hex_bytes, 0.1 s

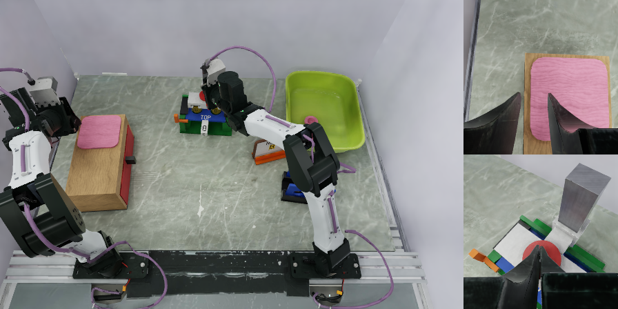R -60 778 701, -55 27 79, 82 0 57, 0. L -444 759 552, 2 58 82, 99 -15 8, 31. Camera 946, 3 86 51, 100 -4 0

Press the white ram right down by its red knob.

8088037FA800800800FFF800800800800800800AA9
